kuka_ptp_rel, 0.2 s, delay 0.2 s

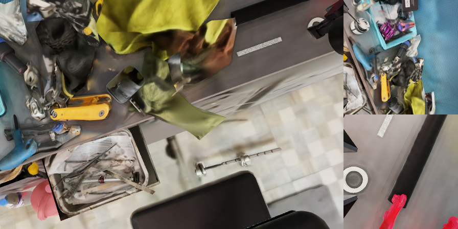R joints -20 -45 17 -103 39 86 89, 444 -419 55, 23 11 -97, 43 -90 0, 63. L joints 28 23 68 -155 0 75 -85, 255 437 250, 76 -29 -58, -37 -93 -2, 107. Camera 229 47 899, 15 -5 -99, -34 -94 0

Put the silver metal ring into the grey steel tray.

R: PTP_REL {A1 -0.25, A2 0.07, A3 -0.23, A4 0.98, A5 -0.25, A6 -0.75, A7 -0.32}
R: GRIP(63.9)
